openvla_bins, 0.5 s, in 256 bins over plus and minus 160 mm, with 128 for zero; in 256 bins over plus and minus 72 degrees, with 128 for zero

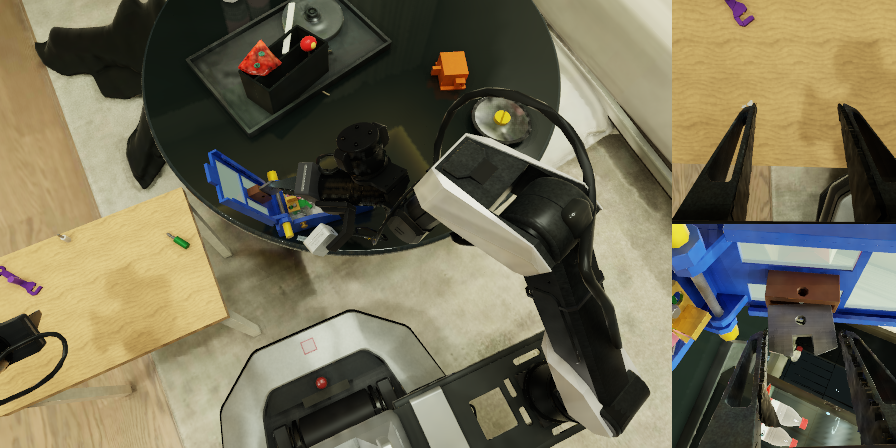R -87 -61 669, -90 -5 44, -42 -18 -89, 39. L -449 143 575, -25 -22 94, 90 -42 14, 49. Camera 742, 0 -34 -94

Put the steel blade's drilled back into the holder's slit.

127 130 127 128 127 128 67 128 128 128 128 128 128 125
